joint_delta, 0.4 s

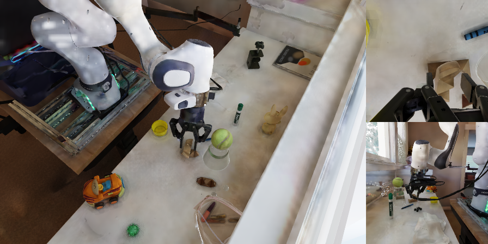R joints -49 7 51 -148 -60 148 123, 456 -21 43, 16 -37 -92, 93 37 1, 44. Camera 665 -355 745, -33 47 -82, 82 57 0

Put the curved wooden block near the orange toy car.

R503511498506488484509458
